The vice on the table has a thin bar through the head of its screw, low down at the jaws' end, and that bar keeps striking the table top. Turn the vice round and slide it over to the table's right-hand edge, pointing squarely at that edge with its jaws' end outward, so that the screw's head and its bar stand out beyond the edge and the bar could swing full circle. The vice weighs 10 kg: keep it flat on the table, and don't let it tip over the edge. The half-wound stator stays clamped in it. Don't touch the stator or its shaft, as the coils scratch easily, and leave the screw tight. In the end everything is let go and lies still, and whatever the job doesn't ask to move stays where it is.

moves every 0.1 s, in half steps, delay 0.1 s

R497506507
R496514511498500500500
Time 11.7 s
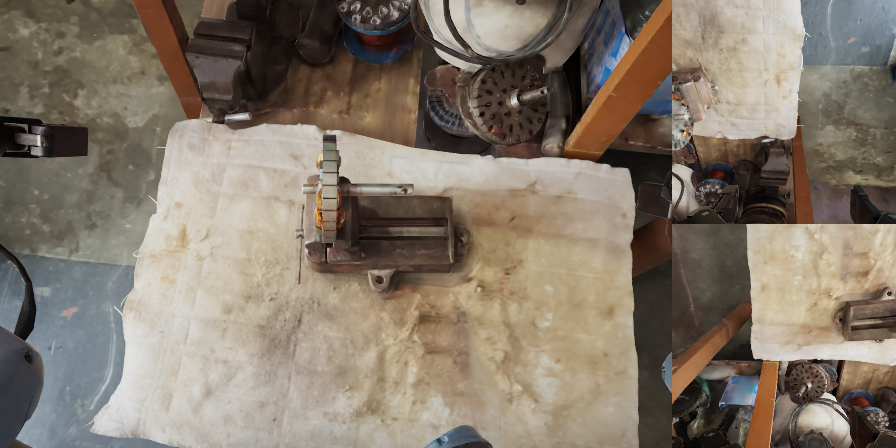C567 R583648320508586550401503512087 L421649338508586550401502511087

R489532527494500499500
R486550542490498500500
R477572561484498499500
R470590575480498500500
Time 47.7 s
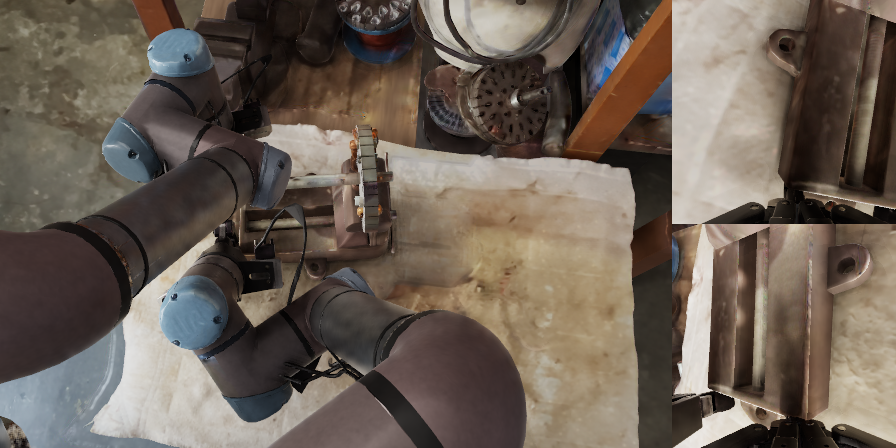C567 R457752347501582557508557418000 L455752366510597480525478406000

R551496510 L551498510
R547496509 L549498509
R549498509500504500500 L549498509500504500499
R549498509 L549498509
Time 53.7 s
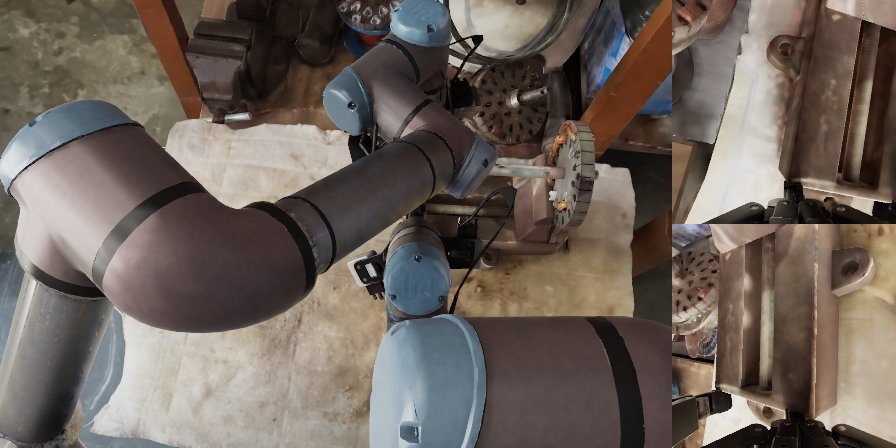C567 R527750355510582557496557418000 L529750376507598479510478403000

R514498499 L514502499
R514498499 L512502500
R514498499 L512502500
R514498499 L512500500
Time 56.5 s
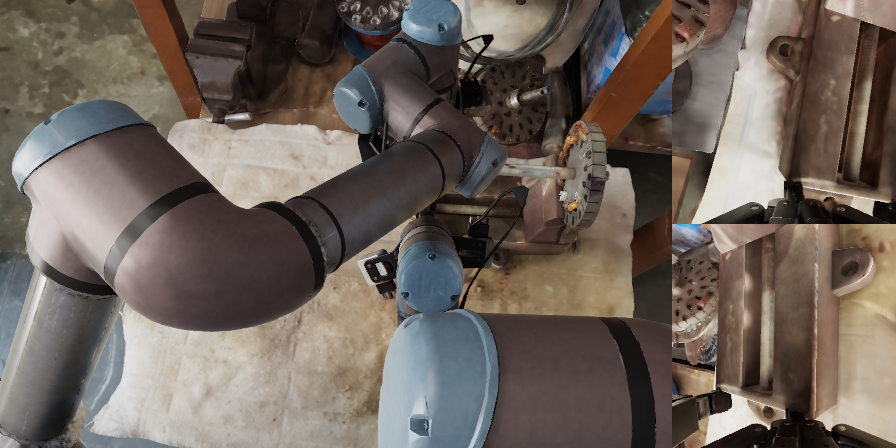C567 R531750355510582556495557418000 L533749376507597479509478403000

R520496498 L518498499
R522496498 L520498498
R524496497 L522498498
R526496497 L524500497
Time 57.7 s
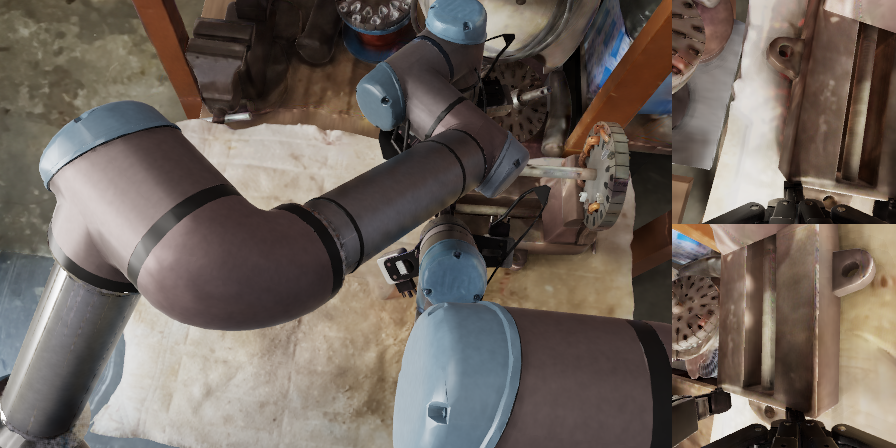C567 R539749356511582556494557418000 L540749376507597479508478403000

R547498503500506500500 L550500505
R550498505500506500500 L552500504500506500499
R541498502 L544500504
R541496502 L544500504
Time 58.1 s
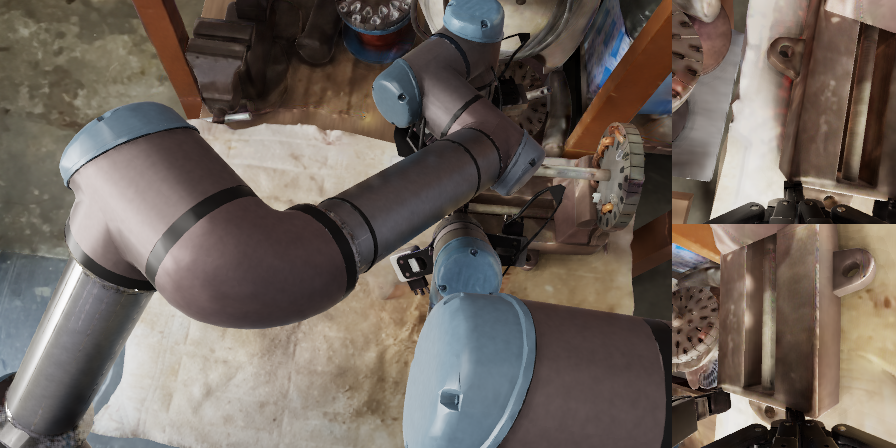C567 R544749356511582556493557418000 L546749377506597479507478403000

R543496502502504500500 L545500501
R545496503502504500500 L547500503500504500499
R547498503502506498500 L549500503500506500499
R541498502 L543500502
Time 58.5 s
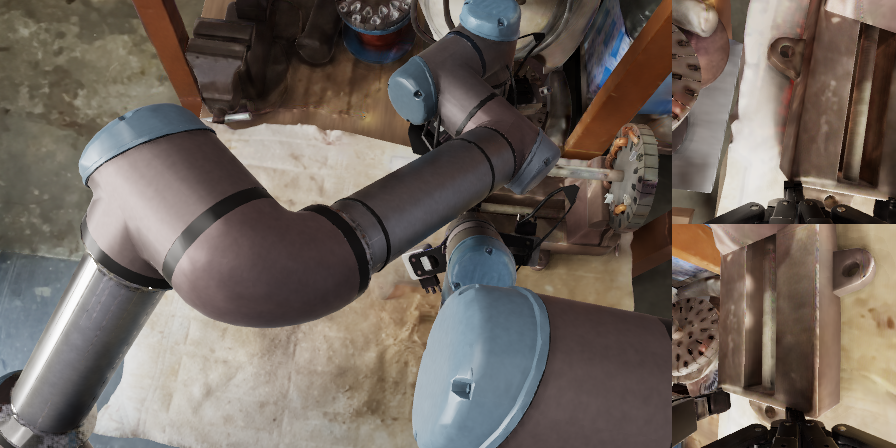C567 R549749357512582556491557418000 L551749377506597479505478403000

R539498503 L541500502
R537500501 L539500501
R537498501500504500500 L539500501
R537500501 L537502501500504498499
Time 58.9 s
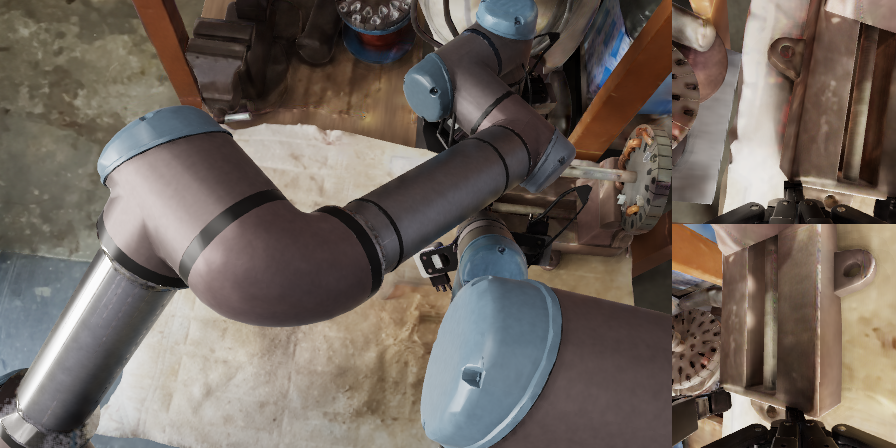C567 R553749357513582556490557419000 L555749377505597478504478402000

R535500501 L535502501
R533498500 L533502500
R529498501500504500500 L531502500
R526498499 L526502499
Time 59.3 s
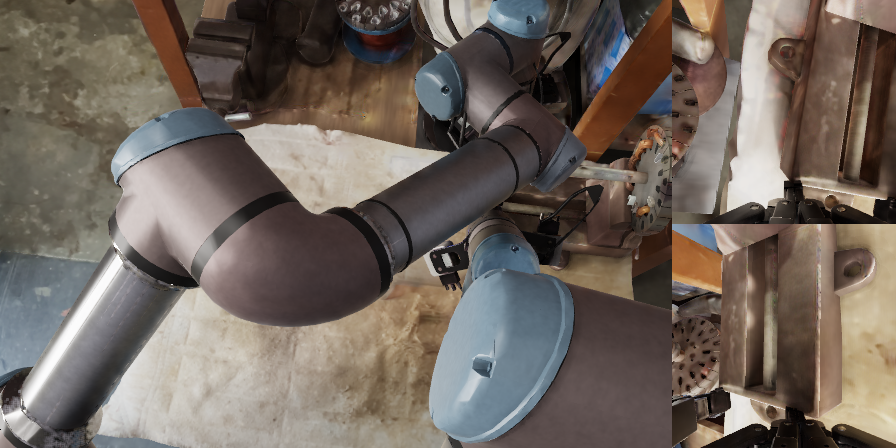C567 R556749357513582556489557419000 L559749378506597478503478402000

R524498499 L526500497
R524498499 L524500497
R522498498 L522500498
R520498498 L520502496
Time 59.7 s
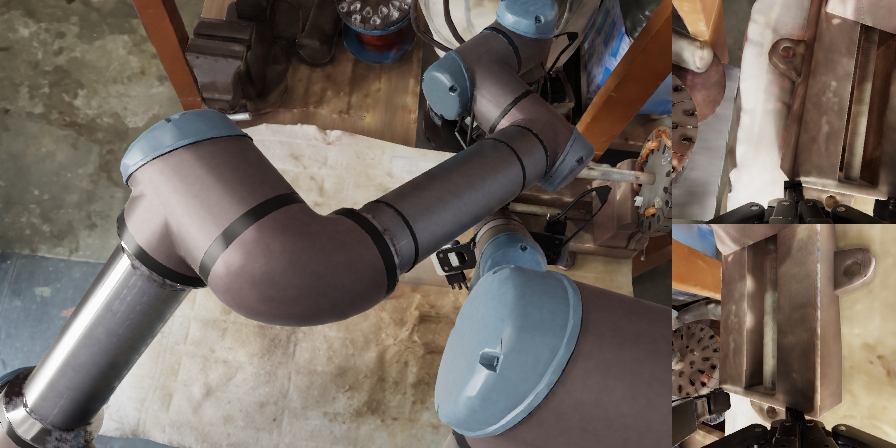C567 R559749357514582556488557419000 L561749378506597478502478402000

R520498498 L518502497
R518498497 L518502497
R516498497 L516502497
R516498497 L514502497
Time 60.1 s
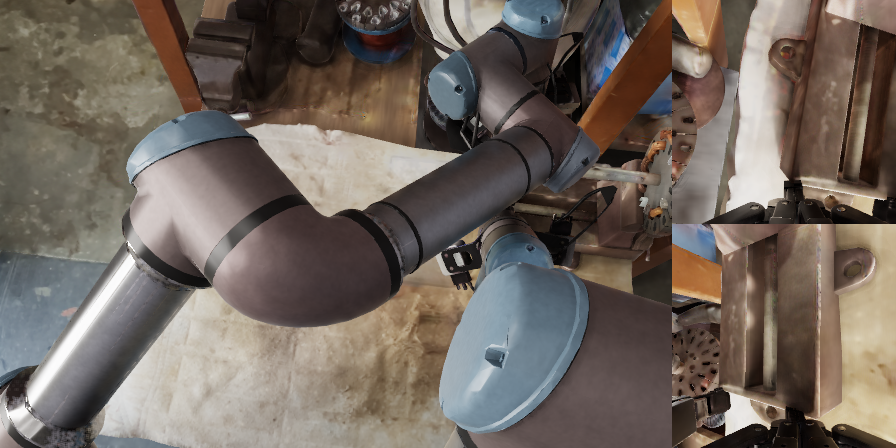C567 R561749357514582556488557419000 L563748377506597478502478402000

R514498497 L514502497
R514498497 L514502497
R514498497 L514502497
R514498497 L512502498
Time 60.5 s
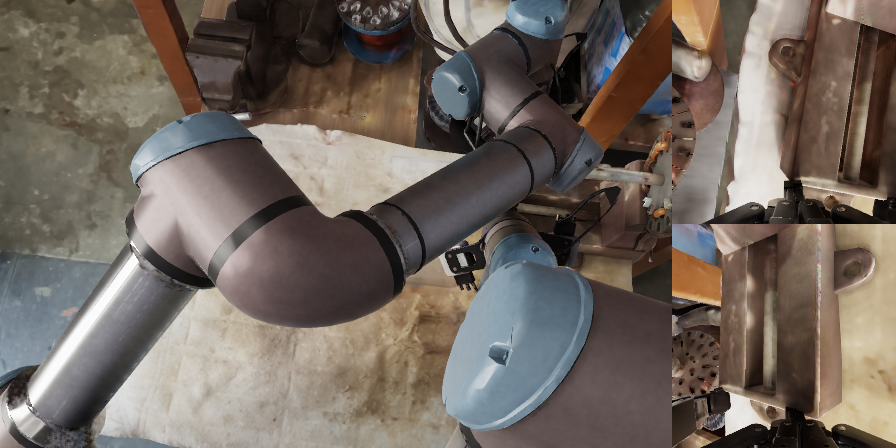C567 R562749357514582556488557419000 L565748377506597478502478402000

R514498497 L512502498
R514498497 L512500498
R514498497 L512500498
R514498497 L512502498
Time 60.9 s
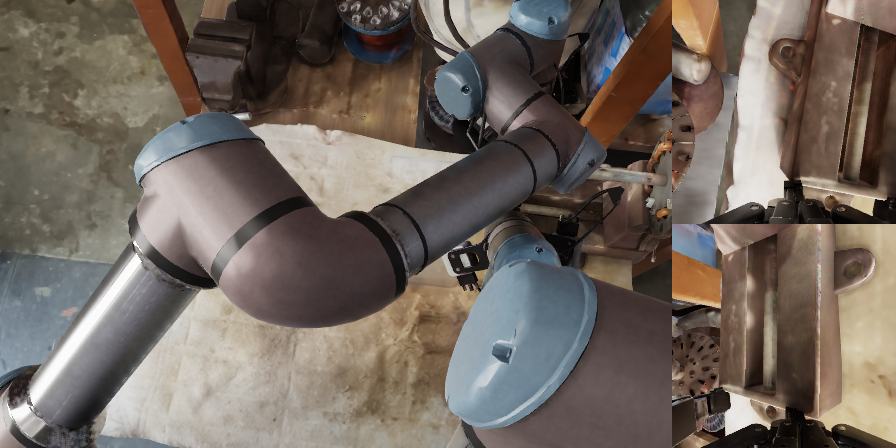C567 R563749357514582556488557419000 L566748377506597478502478402000

R514498499 L512502498
R512498500 L512502498
R510498498 L510502498
R508498498 L508502498
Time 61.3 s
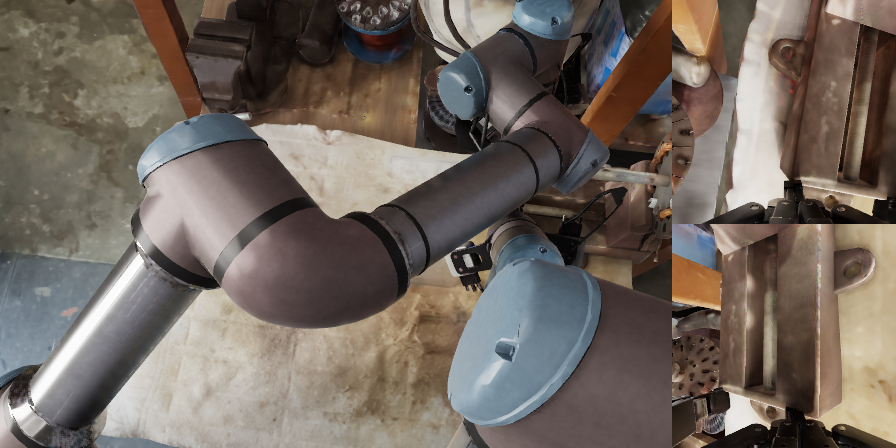C567 R564749357514582556488557419000 L566748377506597478502478402000

R506498499 L506502499
R506498499 L504502499
R504498499 L504502499
R504498499 L504502499
R504498499 L504502499
R504498499 L504502499
R504498499 L504502499
R504498499 L504502499
R504498499 L504502499
R504498499 L504502499
R504498499 L504502499
R500494500 L492500500
R494492499 L482500501
R481480496 L454496505
R469470490 L427490510
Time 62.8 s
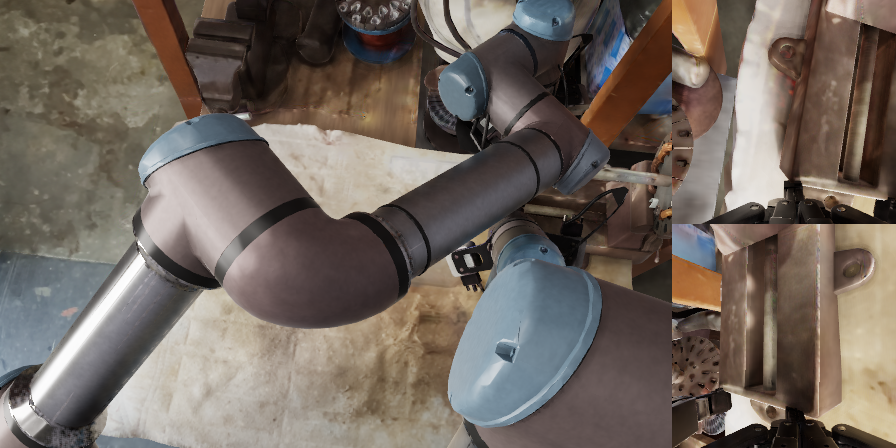C567 R564749356514582555488557419000 L566749377506597478502478402000

R459458479 L397482514
R455450470 L377478516
R455444460500500500540 L362472515500502500540
R456440454500500500540 L354466514500502500540
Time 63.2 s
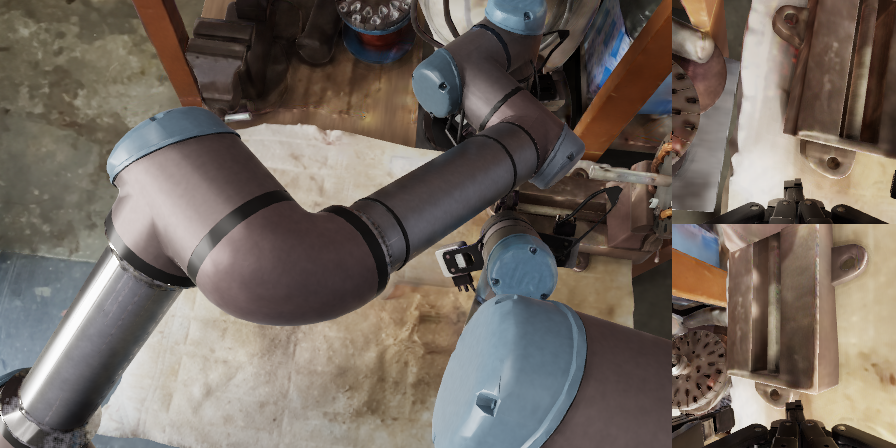C567 R560744355514582556488557419000 L555747378506597478502478403000

R462442452500500500540 L360464511500502500540
R466444452500500500540 L367462508500500500540
R474454458500500500540 L391466505500500500540
R481464465500500500540 L413472503500500500540
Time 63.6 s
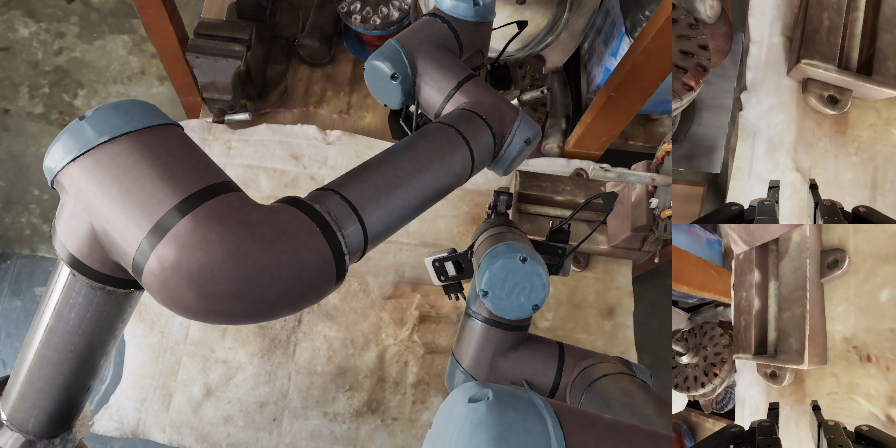C567 R555737349514582556488557419034 L539743379506597478501478403031

R487476476500500500540 L441480501500500500540
R493486485500500500540 L464488501500500500540
R497492493500500500536 L480492502500500500540
R497496496500500500522 L488496502500500500529
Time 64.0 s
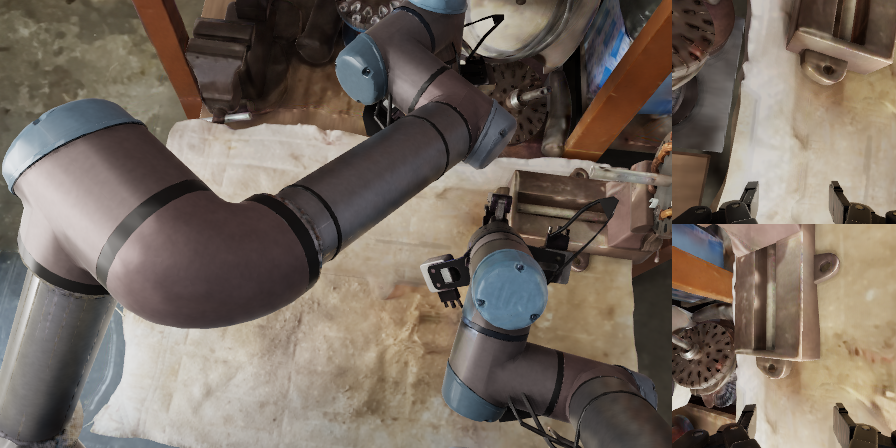C567 R553734346514582556488557419071 L531740380506597478501478403065

R500498498500500500509 L494498501500500500515
R500500498500500500507 L498500500500500500508
hold
hold
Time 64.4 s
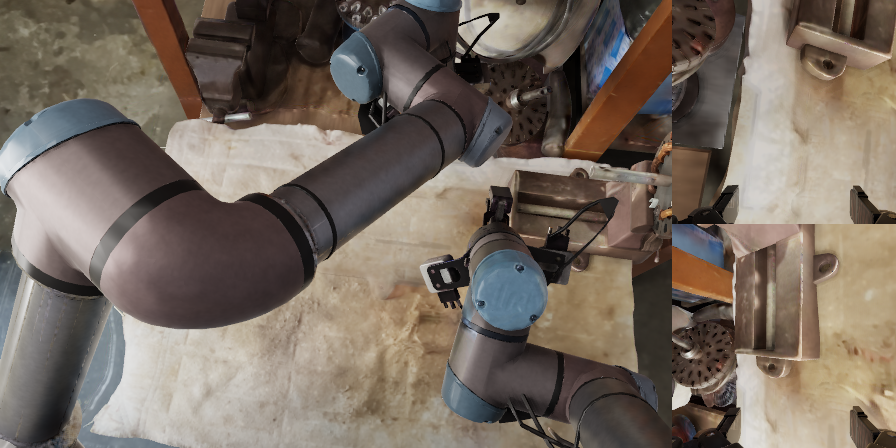C567 R553734346514582556488557419087 L529740380506597478501477403087

hold
hold
hold
hold
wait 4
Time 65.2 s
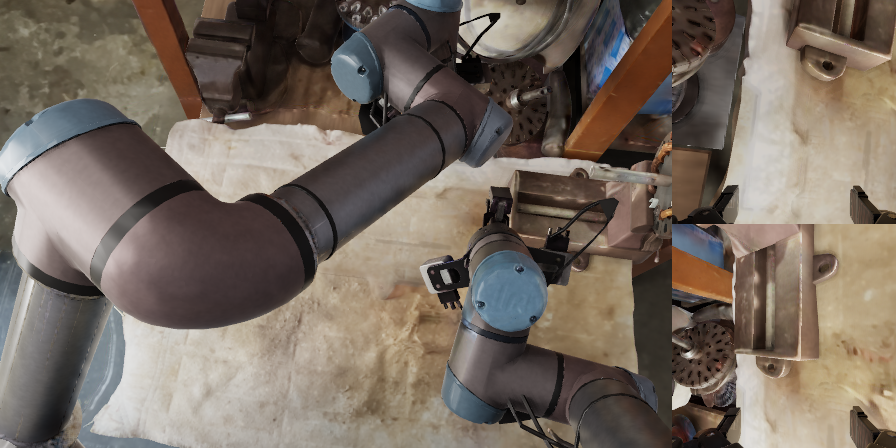C567 R553734346515582556488557419087 L530740380506597478501478403087

hold
hold
hold
hold
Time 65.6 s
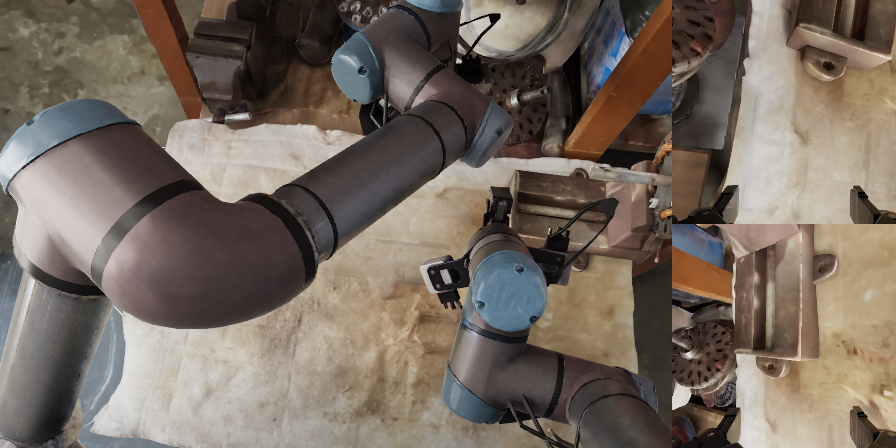C567 R553734346515582556488557419087 L530740380506597478501478403087

hold
hold
hold
hold
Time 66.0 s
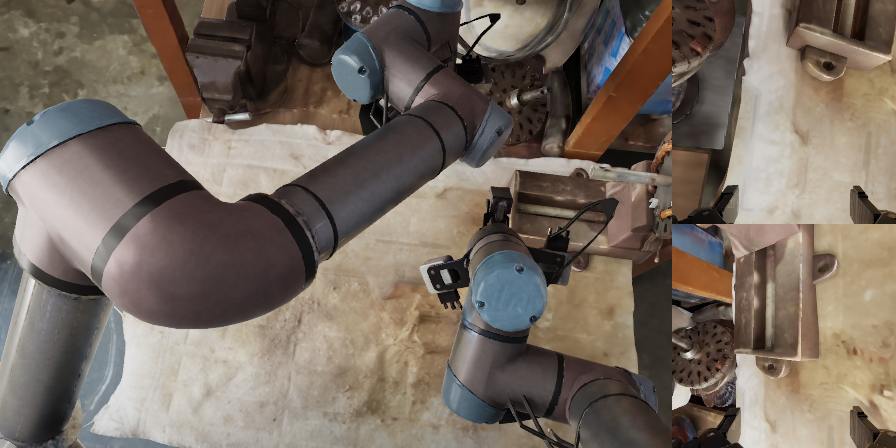C567 R553734346514582556488557419087 L530740380506597478501478403087

done
